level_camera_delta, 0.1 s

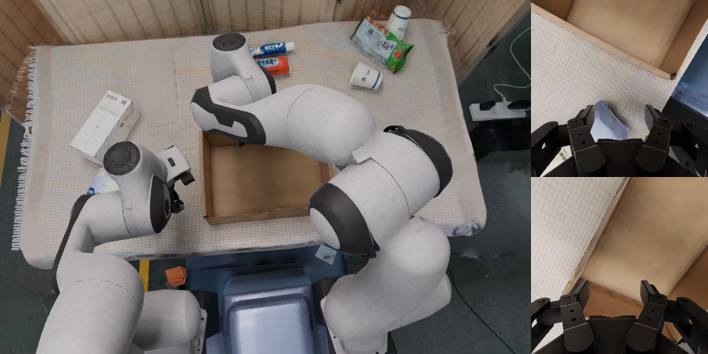R -98 1030 450, -5 98 -20, 57 -14 -81, 60. L -251 1011 277, 5 100 7, 53 4 -85, 60. Camera 1184, -1 95 30, 100 1 0

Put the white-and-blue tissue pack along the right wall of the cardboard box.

R455500492493489507499 L470506501501486502499
